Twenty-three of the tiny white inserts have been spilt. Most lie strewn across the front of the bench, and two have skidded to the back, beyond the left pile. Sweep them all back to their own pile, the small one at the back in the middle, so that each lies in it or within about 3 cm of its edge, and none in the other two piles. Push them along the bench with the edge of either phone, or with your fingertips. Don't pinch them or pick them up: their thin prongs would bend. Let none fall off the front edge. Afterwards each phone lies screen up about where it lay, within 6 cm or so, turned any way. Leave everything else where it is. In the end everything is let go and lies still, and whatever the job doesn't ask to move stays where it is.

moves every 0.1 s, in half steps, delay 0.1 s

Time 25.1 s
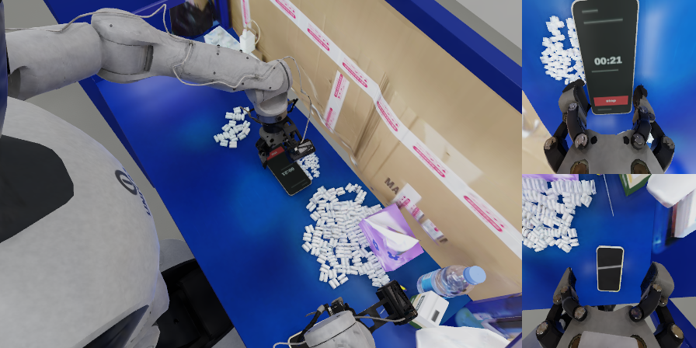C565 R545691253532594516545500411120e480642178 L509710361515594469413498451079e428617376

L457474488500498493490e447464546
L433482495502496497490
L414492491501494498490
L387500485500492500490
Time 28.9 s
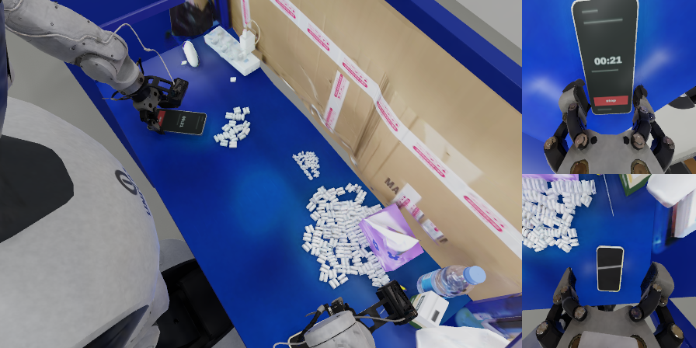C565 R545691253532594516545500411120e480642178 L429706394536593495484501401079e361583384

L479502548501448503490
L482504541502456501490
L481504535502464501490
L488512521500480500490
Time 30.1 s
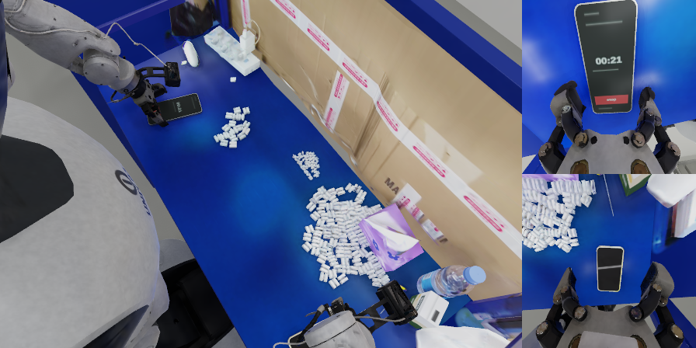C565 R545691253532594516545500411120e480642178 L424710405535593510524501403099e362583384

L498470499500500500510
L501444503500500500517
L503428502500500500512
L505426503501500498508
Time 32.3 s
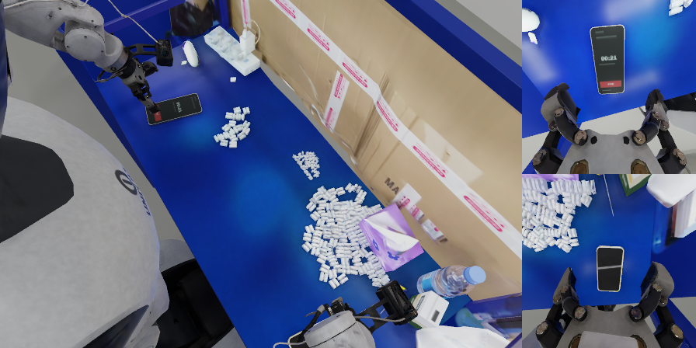C565 R545691253532594516545500411120e480642178 L424691405535593510524501403120e354571379

done
